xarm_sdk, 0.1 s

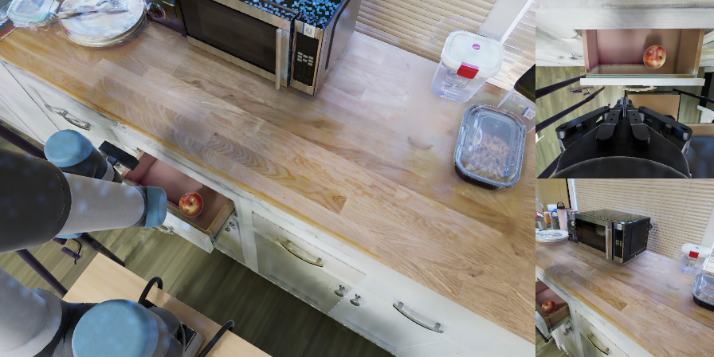R 232 277 -14, 7 1 -100, 0 -100 -1, 1. Camera 81 -239 879, 39 23 -89, 51 -86 0
arm.set_servo_cartesian([232.0, 277.3, -13.7, -179.7, -4.0, 0.0])
arm.set_gripper_position(10)

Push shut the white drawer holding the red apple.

arm.set_servo_cartesian([233.5, 277.0, -27.7, -179.7, -3.9, 0.0])
arm.set_gripper_position(3)
